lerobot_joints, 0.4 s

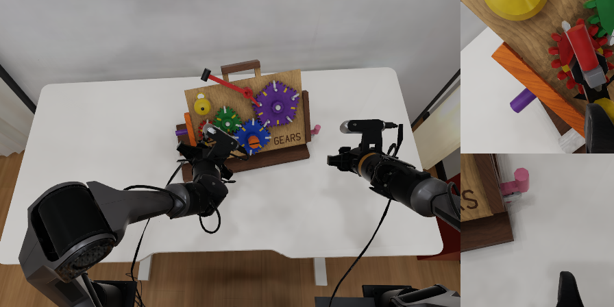R joints 15 87 -33 -58 11 71, 329 -254 167, 56 -1 -83, -2 -100 0, 39. L joints -52 111 -51 85 45 -87, 353 103 161, 75 16 -64, -30 -78 -55, 17. Camera 14 -10 873, 41 6 -91, 2 -100 -6
{"right_j1.pos": 15.1, "right_j2.pos": 86.9, "right_j3.pos": -33.4, "right_j4.pos": -57.8, "right_j5.pos": 11.0, "right_j6.pos": 71.2, "right_grip.pos": 39, "left_j1.pos": -52.3, "left_j2.pos": 110.9, "left_j3.pos": -51.2, "left_j4.pos": 85.2, "left_j5.pos": 45.5, "left_j6.pos": -87.5, "left_grip.pos": 17}

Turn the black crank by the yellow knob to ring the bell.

{"right_j1.pos": 15.1, "right_j2.pos": 86.9, "right_j3.pos": -33.4, "right_j4.pos": -57.8, "right_j5.pos": 11.0, "right_j6.pos": 71.2, "right_grip.pos": 40, "left_j1.pos": -48.8, "left_j2.pos": 107.1, "left_j3.pos": -49.3, "left_j4.pos": 86.2, "left_j5.pos": 44.1, "left_j6.pos": -85.2, "left_grip.pos": 14}
